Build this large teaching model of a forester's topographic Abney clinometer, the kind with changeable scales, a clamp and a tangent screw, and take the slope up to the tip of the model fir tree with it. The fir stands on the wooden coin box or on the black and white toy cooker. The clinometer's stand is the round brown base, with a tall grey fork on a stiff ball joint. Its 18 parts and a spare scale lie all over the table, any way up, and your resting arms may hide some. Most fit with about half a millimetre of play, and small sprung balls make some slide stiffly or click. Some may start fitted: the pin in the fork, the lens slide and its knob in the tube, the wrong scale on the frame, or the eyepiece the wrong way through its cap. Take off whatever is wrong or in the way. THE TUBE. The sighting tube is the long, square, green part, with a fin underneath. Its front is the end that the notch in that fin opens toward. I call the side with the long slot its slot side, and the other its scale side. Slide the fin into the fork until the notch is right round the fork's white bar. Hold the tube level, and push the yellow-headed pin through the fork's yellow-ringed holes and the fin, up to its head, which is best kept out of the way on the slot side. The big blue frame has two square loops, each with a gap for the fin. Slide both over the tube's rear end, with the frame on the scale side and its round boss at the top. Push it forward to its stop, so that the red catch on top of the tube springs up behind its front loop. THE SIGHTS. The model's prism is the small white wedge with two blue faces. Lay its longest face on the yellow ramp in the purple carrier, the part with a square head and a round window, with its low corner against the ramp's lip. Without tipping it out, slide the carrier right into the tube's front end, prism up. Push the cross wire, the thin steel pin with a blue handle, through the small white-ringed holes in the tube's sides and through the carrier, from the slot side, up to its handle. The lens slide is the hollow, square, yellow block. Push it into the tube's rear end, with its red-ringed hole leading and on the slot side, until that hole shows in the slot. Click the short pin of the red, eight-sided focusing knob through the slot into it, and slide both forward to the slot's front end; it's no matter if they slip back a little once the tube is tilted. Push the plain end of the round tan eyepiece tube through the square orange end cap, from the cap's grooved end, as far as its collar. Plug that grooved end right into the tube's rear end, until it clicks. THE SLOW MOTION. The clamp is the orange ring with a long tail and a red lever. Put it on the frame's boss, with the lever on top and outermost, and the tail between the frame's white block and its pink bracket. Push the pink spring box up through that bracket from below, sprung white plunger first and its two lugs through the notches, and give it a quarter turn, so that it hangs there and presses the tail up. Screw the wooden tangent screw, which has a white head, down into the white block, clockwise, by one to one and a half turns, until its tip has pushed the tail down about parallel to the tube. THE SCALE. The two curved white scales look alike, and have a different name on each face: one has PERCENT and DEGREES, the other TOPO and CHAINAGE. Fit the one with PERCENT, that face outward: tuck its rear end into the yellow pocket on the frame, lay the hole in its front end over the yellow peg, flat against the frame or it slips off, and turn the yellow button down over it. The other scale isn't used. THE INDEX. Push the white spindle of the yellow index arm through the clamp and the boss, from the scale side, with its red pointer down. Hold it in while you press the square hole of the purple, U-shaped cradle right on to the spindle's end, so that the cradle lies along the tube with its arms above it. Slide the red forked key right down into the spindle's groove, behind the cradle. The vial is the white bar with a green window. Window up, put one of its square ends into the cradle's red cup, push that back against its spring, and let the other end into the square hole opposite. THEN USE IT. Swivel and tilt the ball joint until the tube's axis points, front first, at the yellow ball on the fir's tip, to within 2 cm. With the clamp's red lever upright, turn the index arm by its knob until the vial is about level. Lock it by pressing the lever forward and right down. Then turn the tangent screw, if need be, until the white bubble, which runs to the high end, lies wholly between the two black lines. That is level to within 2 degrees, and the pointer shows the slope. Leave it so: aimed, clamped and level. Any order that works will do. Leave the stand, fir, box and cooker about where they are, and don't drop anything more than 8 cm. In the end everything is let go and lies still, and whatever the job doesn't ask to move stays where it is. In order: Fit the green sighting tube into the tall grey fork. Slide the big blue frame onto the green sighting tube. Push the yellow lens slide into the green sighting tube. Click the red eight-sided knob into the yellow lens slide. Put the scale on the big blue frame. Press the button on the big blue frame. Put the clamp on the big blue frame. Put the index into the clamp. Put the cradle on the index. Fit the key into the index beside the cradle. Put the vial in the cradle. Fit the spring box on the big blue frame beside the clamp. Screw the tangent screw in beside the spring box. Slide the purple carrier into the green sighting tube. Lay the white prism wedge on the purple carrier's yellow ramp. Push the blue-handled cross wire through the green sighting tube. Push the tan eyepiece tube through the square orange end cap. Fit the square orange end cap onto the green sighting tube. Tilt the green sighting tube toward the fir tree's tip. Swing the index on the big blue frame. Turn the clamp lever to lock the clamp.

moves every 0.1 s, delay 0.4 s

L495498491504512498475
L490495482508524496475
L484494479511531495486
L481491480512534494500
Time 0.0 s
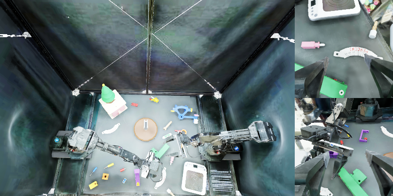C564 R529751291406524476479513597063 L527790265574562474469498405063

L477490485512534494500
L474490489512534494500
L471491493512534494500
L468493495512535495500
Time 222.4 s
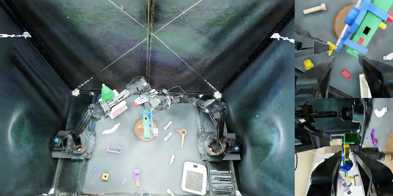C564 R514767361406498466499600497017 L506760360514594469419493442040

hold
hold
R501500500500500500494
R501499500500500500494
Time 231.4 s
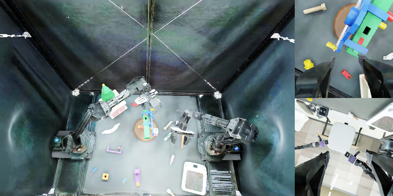C564 R557769295482562424595532503063 L506760360514594469419493442040

R516510546537483497500
R510502549536485499500
R506495550535486502500
R501485539526491506500
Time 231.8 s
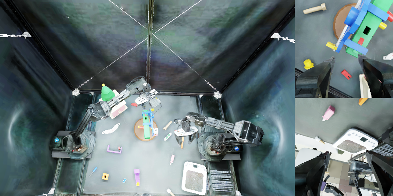C564 R569778305503588453592516536063 L506760360514594469419493442040

R499479527518496510500
R497485515510499507500
R495493509505500504500
R496499505
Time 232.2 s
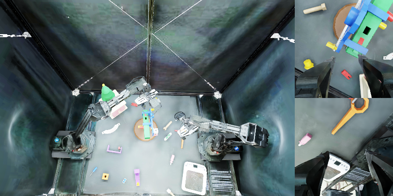C564 R574777319506599491584499554063 L506760360514594469419493442040

R495500504
R495500504
R496501504
R496501503
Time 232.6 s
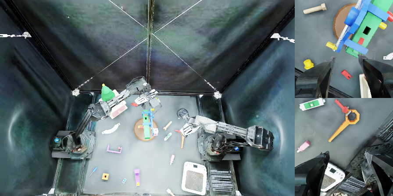C564 R574773322500600499584501555063 L506760360514594469419493442040

R496500503
R497499502
R498498501
hold
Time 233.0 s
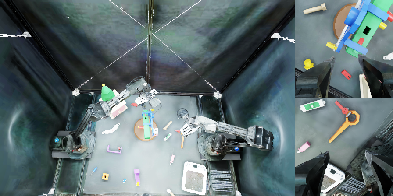C564 R574773323500600500584501555063 L506760360514594469419493442040

hold
hold
hold
hold
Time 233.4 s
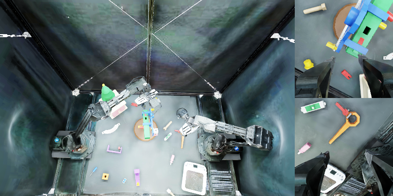C564 R573773323499600500584501554063 L506760360514594469419493442040

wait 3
R499513504
R498525509
R501536512
R505541513500499499500
R506539511
R508534508
R509530506
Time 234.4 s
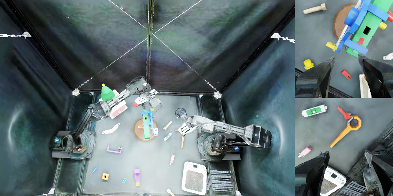C564 R571779326498600501584501555063 L506760360514594469419493442040

R509526504
R509522503499499498500
R508515502
R508513501
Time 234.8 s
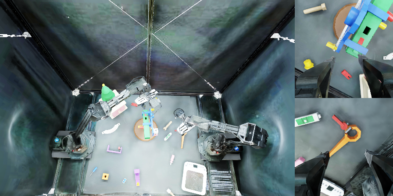C564 R572790329498600501583501555063 L506760360514594469419493442040

R509512500
R509512500
R508511500
R509512499
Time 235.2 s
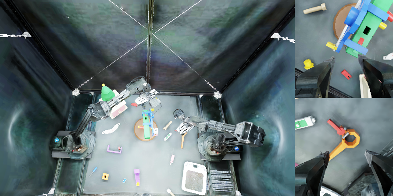C564 R573795331498600501583501556063 L506760360514594469419493442040

R508512499
R508510499
R507506499
R506504498
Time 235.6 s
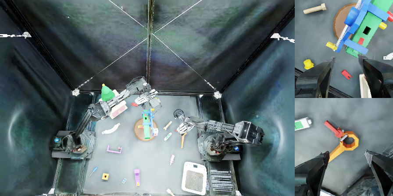C564 R574798331498600501583501556063 L506760360514594469419493442040

R506504498
R506504498
R506504498
R505502498
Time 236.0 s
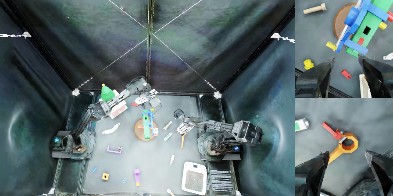C564 R574800332498600501583501556063 L506760360514594469419493442040

R503502498
hold
hold
hold
hold
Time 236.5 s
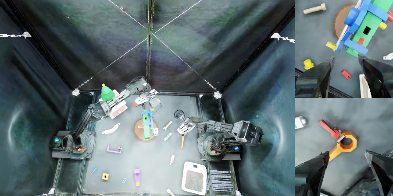C564 R575801331500600500583500556063 L506760360514594469419493442040

hold
R501508500
R500515501500499499500
R501518500
R501516500
R500513500
R500512500
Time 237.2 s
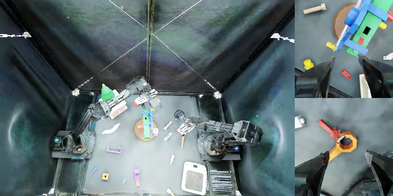C564 R575803331500600500583500556063 L506760360514594469419493442040

R500510500
R501508499
R501508499
R501509499
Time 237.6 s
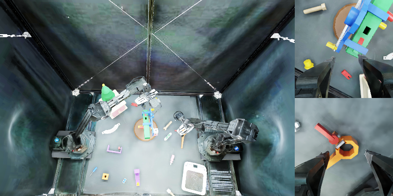C564 R575808331500600500583500556063 L506760360514594469419493442040

R501508500
R501505499
R501502499
R501501499
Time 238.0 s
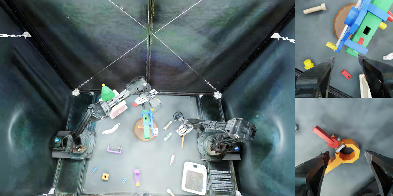C564 R575810331500600500583500556063 L506760360514594469419493442040

R501501499
R501501499500500500489
R501501499500500500489
R500501499500500500494
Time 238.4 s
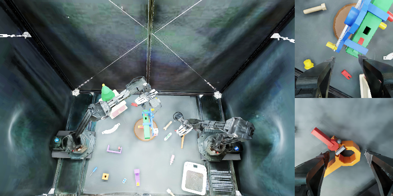C564 R575811332500600500583500557063 L506760360514594469419493442040

hold
hold
hold
R500500500500500500487
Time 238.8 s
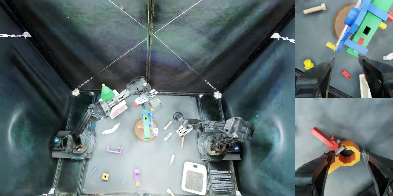C564 R576811331500600500582500557053 L506760360514594469419493442040

R500500500500500500487
R501500500500500500493
hold
hold
hold
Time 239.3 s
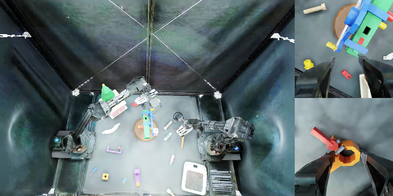C564 R576811331500600500582500557042 L506760360514594469419493442040

R500500500500500500460
R500500500500500500460
R500500500500500500460
hold
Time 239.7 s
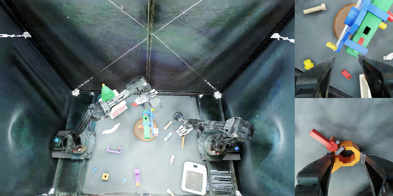C564 R576811331500600500582500557042 L506760360514594469419493442040

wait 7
R500491500 L501494493507501503500
R500483500 L502487488515503505500
R493472505502500503490 L505477480520504504500
R484466510504499507490 L507469473522506503500
R473462521509501513490 L505462475524505501500
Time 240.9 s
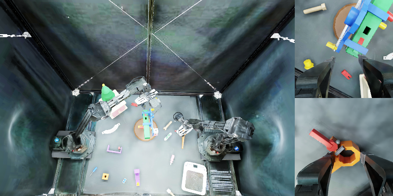C564 R576811331500600500582500557042 L506760361513595471419493441040

R466461529513502517490 L503461479524504500500
R465467543518505521490 L502458481524503499500
R465472553521507523490 L501456480524502498500
R465472557523508526490 L500457479524501496500
